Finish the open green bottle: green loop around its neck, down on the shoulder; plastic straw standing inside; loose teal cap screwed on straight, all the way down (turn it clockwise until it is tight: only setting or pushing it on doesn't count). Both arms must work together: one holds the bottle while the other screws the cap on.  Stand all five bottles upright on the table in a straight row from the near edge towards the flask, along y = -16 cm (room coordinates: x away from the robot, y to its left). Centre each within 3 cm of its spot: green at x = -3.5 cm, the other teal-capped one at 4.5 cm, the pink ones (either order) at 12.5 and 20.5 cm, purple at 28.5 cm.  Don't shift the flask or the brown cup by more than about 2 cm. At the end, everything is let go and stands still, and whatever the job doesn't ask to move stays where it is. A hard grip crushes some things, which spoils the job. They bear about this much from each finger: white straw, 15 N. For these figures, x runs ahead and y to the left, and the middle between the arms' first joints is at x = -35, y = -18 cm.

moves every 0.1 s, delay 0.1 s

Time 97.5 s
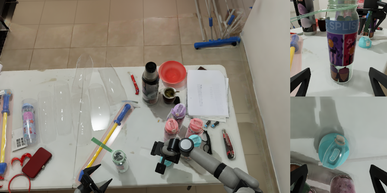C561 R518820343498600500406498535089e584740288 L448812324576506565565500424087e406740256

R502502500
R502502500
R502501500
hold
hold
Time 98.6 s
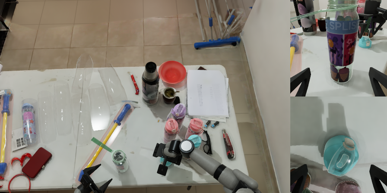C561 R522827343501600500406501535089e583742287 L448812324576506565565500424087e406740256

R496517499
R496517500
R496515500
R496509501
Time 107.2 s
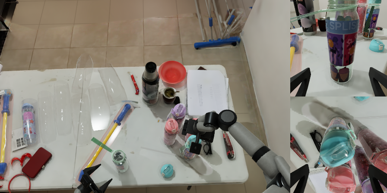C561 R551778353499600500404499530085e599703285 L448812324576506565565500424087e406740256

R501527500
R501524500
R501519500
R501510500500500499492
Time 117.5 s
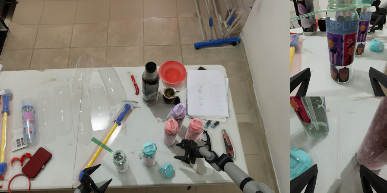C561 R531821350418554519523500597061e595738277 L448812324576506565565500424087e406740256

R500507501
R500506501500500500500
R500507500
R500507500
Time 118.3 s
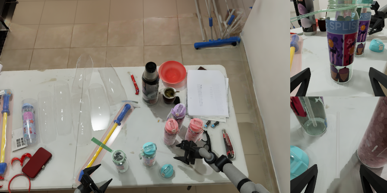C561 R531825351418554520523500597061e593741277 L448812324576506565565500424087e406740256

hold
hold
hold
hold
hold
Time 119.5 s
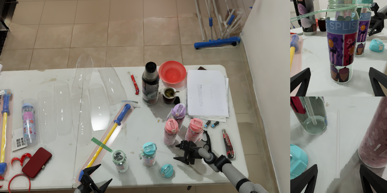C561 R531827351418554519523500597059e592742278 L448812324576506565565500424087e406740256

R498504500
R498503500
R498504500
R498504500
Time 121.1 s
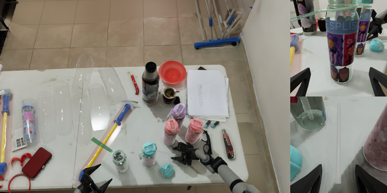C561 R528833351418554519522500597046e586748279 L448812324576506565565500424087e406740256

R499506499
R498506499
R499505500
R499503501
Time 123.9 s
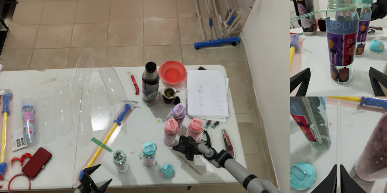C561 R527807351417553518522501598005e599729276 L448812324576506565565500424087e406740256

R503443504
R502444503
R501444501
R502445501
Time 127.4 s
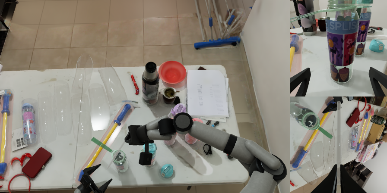C561 R473740336438578506425443467005e582693298 L448812324576506565565500424087e406740256

R483496493526478487500e476484511
R486496497525480487500e477485509
R488497498523483488500e479486507
R489496500520485489500e481487505
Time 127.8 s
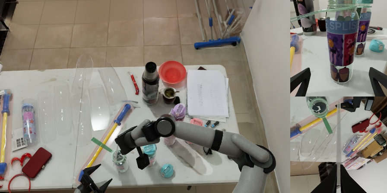C561 R468739334448584516430470435005e575688302 L448812324576506565565500424087e406740256

R491497502517487491500e483489504
R492496502515490493500e486491503
R495497502511493494500e491494502
R497497501506495497500e494496501
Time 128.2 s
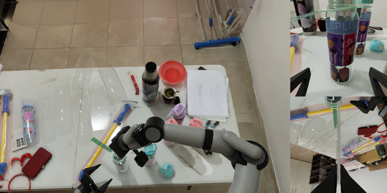C561 R466738334455585528439494421005e569684303 L448812324576506565565500424087e406740256

R498497501503498499500e497497500
R499498501
hold
hold
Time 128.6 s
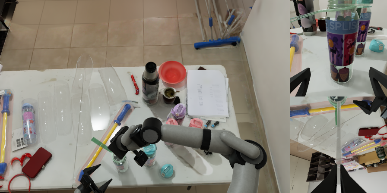C561 R465738335456585530441498419005e568683304 L448812324576506565565500424087e406740256

hold
R499507503501499500500
R498515506
R497522503
R498525501
R498526500
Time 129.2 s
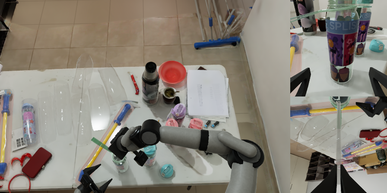C561 R465744336457585531442500418005e567686305 L448812324576506565565500424087e406740256

R498528500
R497533500
R497536501
R498529500
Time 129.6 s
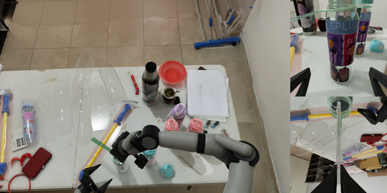C561 R465756336457585531442500418005e567694306 L448812324576506565565500424087e406740256

R497529500
R496533501
R498532500
R498533498
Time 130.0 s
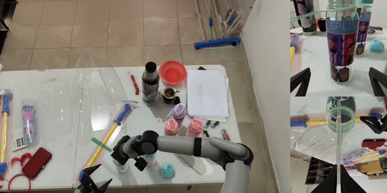C561 R464768336457585531442500419005e566701307 L448812324576506565565500424087e406740256

R496533501
R497531501
R498527498
R496521500
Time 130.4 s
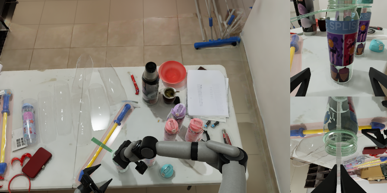C561 R464781336457585530442500419005e565709307 L448812324576506565565500424087e406740256

R496520501
R498520499
R498511499500500500509
R498503500500500500509
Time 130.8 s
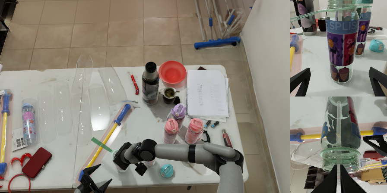C561 R464788336457585530442500419006e563713307 L448812324576506565565500424087e406740256

R498500501500500501506
hold
hold
hold
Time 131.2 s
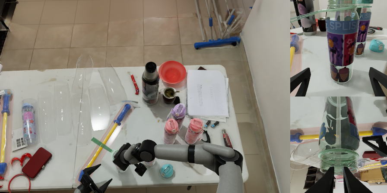C561 R463788336457585530442500418013e563713307 L448812324576506565565500424087e406740256

R499489501
R500477500
R500468500500500500538
R500466500501500499538
R502469500501500499540
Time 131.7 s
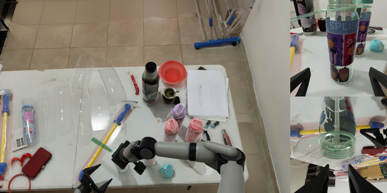C561 R463780336456584530442498419036e564709308 L448812324576506565565500424087e406740256

R502469500500500499540
R502481500500500499531
R501492500501500499514
R502500498
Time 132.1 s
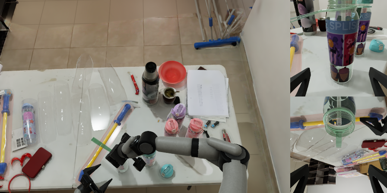C561 R462770338456584531442499419086e565704308 L448812324576506565565500424087e406740256

R502501497
R501500497
R501500497
R501501497
R501500498
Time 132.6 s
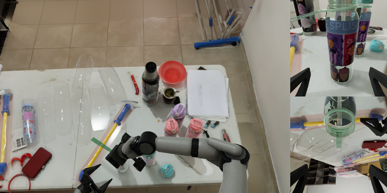C561 R463770337456584531442500419087e565703308 L448812324576506565565500424087e406740256

hold
hold
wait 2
R508507491499499499500
R517514482
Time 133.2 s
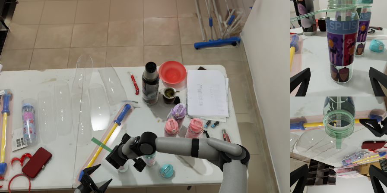C561 R463771336456585530442499418087e566704307 L448812324576506565565500424087e406740256

R525519479499499497500
R526519484499500497500
R524517487500500497500
R525518487499499496500
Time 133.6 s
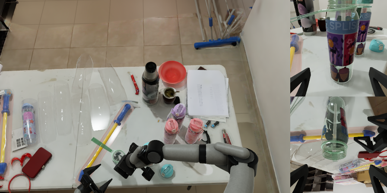C561 R472778327460588527444499417087e572704304 L448812324576506565565500424087e406740256

R528519488498498496500
R528517491498498496500
R530519491496498494500
R529519492496497494500
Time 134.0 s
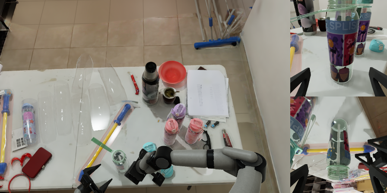C561 R485786322467592523446501416087e578704301 L448812324576506565565500424087e406740256

R529518496496497494500
R531520500496497493500
R532521504496497492500
R533521507496498492500
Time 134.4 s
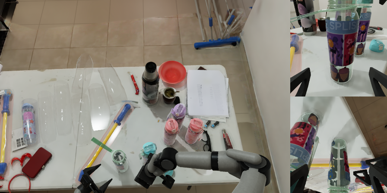C561 R495792319473595516450500413087e580703299 L448812324576506565565500424087e406740256

R531522508495497492500
R530523510495497491500
R529523510496497491500
R522524508495496493500
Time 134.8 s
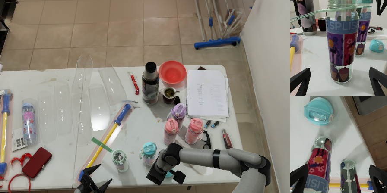C561 R510802323486599509453501412087e579704300 L448812324576506565565500424087e406740256

R521526510495496493500
R520525511496497493500
R511516506497498496500
R506514504498498498500
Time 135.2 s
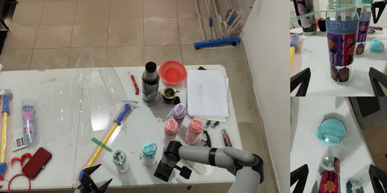C561 R517810327494600503456500410087e576707301 L448812324576506565565500424087e406740256

R505515504498498498500
R506517504498499498500
R503514503
R502511502499499499500
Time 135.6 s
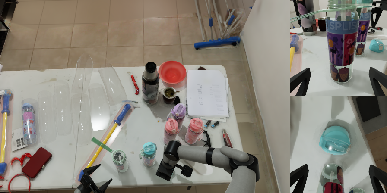C561 R520816328497600501458499409087e574710302 L448812324576506565565500424087e406740256

R502509503
R501507502
R501507502500499500500e491497504
R501507502e490496504
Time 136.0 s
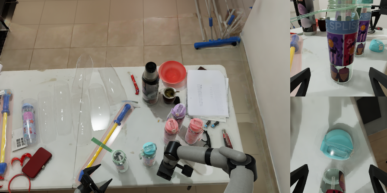C561 R521818328498600500458500409087e573712303 L448812324576506565565500424087e406740256

R500504504499500499500
R498501507
R498501504
R499501501
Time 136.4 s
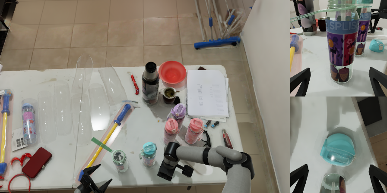C561 R522821329500600500459500409087e570711304 L448812324576506565565500424087e406740256

R499501502
R498500502
R499500502
R499500502
hold
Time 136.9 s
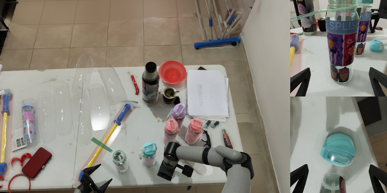C561 R522821329500600499459499409087e570711304 L448812324576506565565500424087e406740256

hold
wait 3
R499506501 L512502508
R499512501 L524504517500501501500
R500512499 L526503517
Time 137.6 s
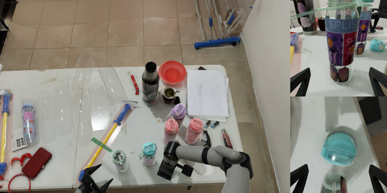C561 R521822330500600499458499409087e569712304 L450814325575507565565499424087e407741256

R499514497 L522499520
R500517499e489505503 L523500521
R500520498e487506503 L524499521
R500518497 L525497521
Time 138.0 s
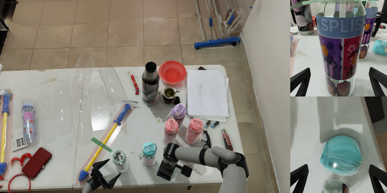C561 R522829329500600500459500409087e566716305 L460815333576508565565500424087e409744259

R497516500 L518497517
R498519497 L514497513
R499513497499499500460 L507498507501500500460
R499505497500499500460e495500501 L503498504501500500460
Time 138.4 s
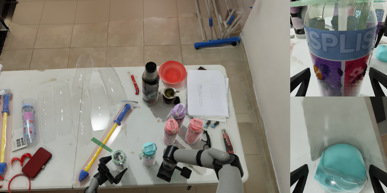C561 R521835329500600499458499409074e563719305 L465815337576507565565500424073e411746261

R499501499500499500460e496496501 L501499502500500500460
R500501499500500500465 L500499502500500500466
R501500500500500500465 L500499502500500500466
R502501499500500500465 L500499502500500500466
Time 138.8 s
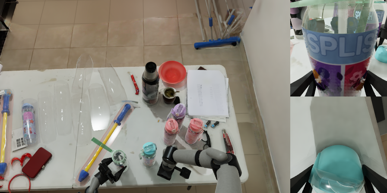C561 R521835329499600499459499409066e562719305 L466815337576507565565500424064e412746261

R501491499 L500497502
R500482499 L500495501
R500469500 L501493501
R503464502 L499494501
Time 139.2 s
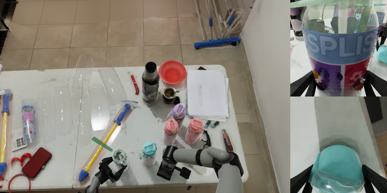C561 R520831329498600498459498409066e563716305 L466813338576506565565500424064e411745262

R505461503 L499496500
R504473504 L500497499
R503473503
R502467501
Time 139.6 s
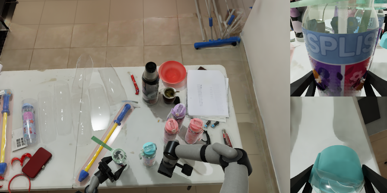C561 R521818329498600499459498409066e567706305 L466812338576507565565500424064e410744262

R501461501
R502472505
R503472503
R503468499
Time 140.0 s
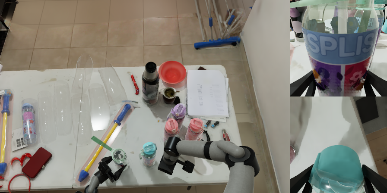C561 R521805329499600499459498409066e569696303 L466812338576507565565500424064e410744262

R502461500
R501471503
R501472500
R501468496
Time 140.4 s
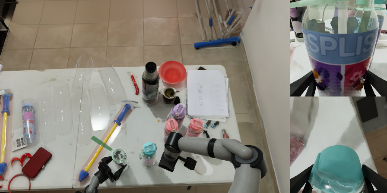C561 R521794330499600500459500409066e571687301 L466812338576507565565500424064e410744262

R501462497
R500471502
R501477500
R501479497
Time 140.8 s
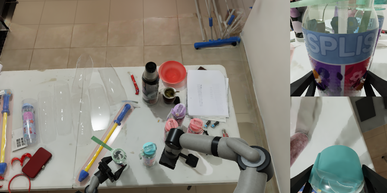C561 R521783331499600500459500409066e572681298 L466812338576507565565500424064e410744262

R500479496
R500482499
R500486497
R500489497
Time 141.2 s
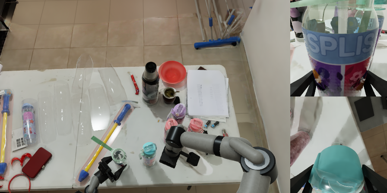C561 R521777330499600500459500409066e573677296 L466812338576507565565500424064e410744262

R500490498e505500498
R500492497e506502498
R500494497
R502497497
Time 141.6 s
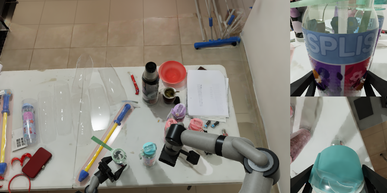C561 R520772331498600500459499409066e574676295 L466812338576507565565500424064e410744262

R502495498
R502494497
R501495498
R500496499e503503500
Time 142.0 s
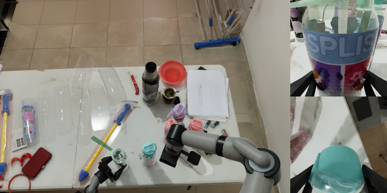C561 R521772330499600499459499409066e574676295 L466812338576507565565500424064e410744262

R500498499e503503500
hold
R502502498
R502501498
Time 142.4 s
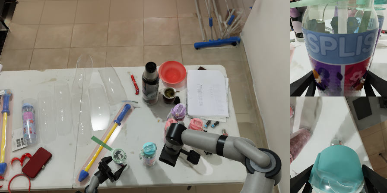C561 R520770330498600499459499409066e575676295 L466812338576507565565500424064e410744262

hold
hold
hold
hold
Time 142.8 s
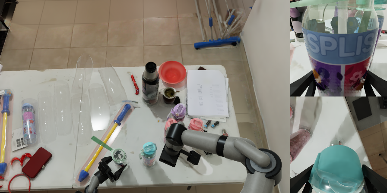C561 R521770330499600499459499409066e574676295 L466812338576507565565500424064e410744262

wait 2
R492500500 L512501496
R485500499 L524501492
R479500497 L532500488
R476499499 L533499489
R479499501 L532500489
